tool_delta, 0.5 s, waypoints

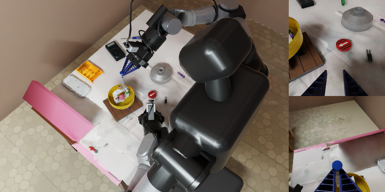R -98 819 590, -68 49 -54, -61 3 79, 8. L 22 1066 546, -7 44 89, 100 0 8, 28. Camera 1153, -1 86 50, 100 1 0

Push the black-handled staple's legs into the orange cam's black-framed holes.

R502540498499500497492 L490551542490495505501
